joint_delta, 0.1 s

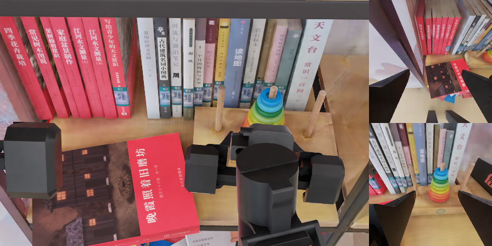R joints 14 86 49 16 18 7, 448 -123 131, 93 -9 -35, -9 -100 1, 72. L joints -1 75 89 -55 -1 1, 359 176 269, 75 0 -66, -1 -100 -2, 86. Camera 105 -26 650, 58 1 -81, 1 -100 0

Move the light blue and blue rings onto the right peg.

R484526524504484494472
